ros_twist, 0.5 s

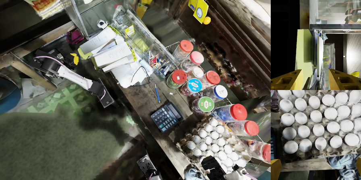R 278 -354 303, 47 -1 -88, 1 -100 2, 94. L -21 630 37, 89 45 -10, 11 2 99, 33. Camera 96 18 955, 12 18 -98, 84 -54 0

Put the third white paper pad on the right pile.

right_twist: {linear: {x: 0.000, y: 0.000, z: 0.000}, angular: {x: 0.00, y: 0.00, z: 0.00}}
right_gripper: {position: 0.094}
left_twist: {linear: {x: 0.072, y: 0.009, z: -0.009}, angular: {x: 0.00, y: 0.02, z: -0.26}}
left_gripper: {position: 0.033}
